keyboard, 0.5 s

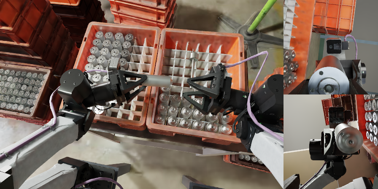R 87 440 177, -95 2 32, -3 99 -15, 67. L -41 459 213, 95 8 29, 5 -99 13, 34. Camera 666, -9 93 35, 100 10 0

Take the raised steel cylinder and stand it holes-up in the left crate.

R> a3 w6 k16 e11 l6 x15 L> a14 w52 i14 q5 j21 x16
